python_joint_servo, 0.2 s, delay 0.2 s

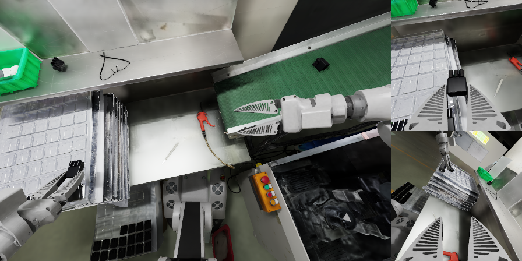R joints -45 -66 -43 -78 36 36 77, 509 -173 471, 10 87 -47, 82 20 54, 62. L joints 129 19 -56 -159 -70 79 17, 347 404 371, 70 7 -71, 5 -100 -5, 45. Camera 308 -35 890, 37 2 -93, 0 -100 -2
right.servo_j([-0.779, -1.156, -0.742, -1.354, 0.637, 0.626, 1.341])
right.gripper.move(0.062)
left.servo_j([2.247, 0.339, -0.972, -2.774, -1.225, 1.380, 0.302])
left.gripper.move(0.045)

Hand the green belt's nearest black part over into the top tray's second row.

right.servo_j([-0.714, -1.190, -0.854, -1.355, 0.666, 0.656, 1.304])
right.gripper.move(0.064)
left.servo_j([2.265, 0.331, -0.950, -2.654, -1.459, 1.291, 0.622])
left.gripper.move(0.034)
